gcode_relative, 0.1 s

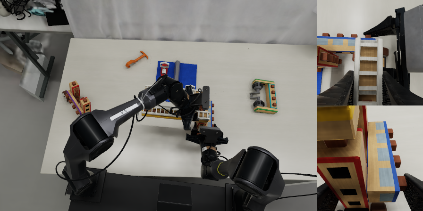R 266 -143 75, 87 2 -48, 2 -100 -1, 74. L 271 -85 184, 0 -50 -86, -100 -1 0, 31. Camera -38 35 950, 39 3 -92, 11 -99 2

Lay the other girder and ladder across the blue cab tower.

T1 G91 G1 X0.0 Y0.0 Z0.0 A0.0 B0.0 C0.0 S34.1
T2 G91 G1 X0.1 Y-0.2 Z-1.5 A0.0 B0.0 C0.0 S0.0
